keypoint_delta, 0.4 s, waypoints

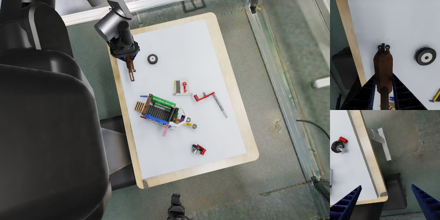R 47 843 -238, 20 96 20, -4 21 -98, 103. L -169 921 397, 0 100 0, 98 0 20, 32. Camera 995, 0 99 17, 100 0 0

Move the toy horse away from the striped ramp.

R501500501499500503496500494 L502478501469499496532500509
